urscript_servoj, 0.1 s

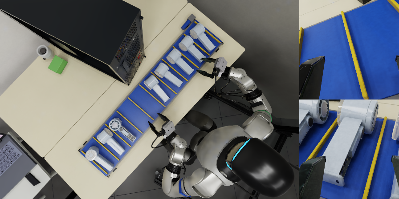R joints 12 -39 -24 -15 36 23 33, 293 -249 90, 88 35 -31, 37 -93 -2, 56. L joints -14 44 -50 -40 -37 29 60, 276 99 72, 96 -3 -29, -12 -94 -31, 60. Camera 329 79 867, 4 -4 -100, -73 -69 0
servoj([0.2074, -0.6758, -0.4119, -0.2553, 0.6217, 0.4079, 0.5774]) # right
rq_move(80) # right
servoj([-0.2403, 0.7711, -0.8777, -0.7060, -0.6415, 0.5035, 1.0461]) # left
rq_move(68) # left

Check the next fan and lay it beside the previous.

servoj([0.0302, 0.8785, -0.6185, -0.6110, -0.6872, 0.0517, 0.7952]) # left
rq_move(66) # left
